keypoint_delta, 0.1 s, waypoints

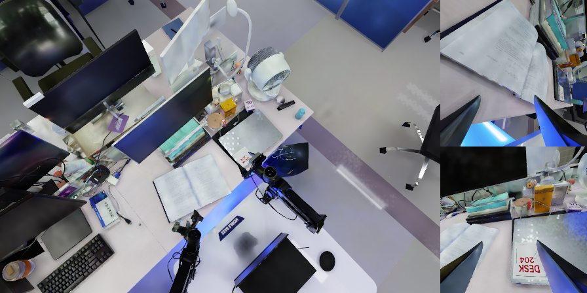R 132 1244 318, -69 24 68, 72 16 67, 87. L -149 1316 17, -15 61 77, 45 -65 61, 87. Camera 1373, 0 95 30, 100 0 0

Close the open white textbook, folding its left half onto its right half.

L500496502501494503506500506
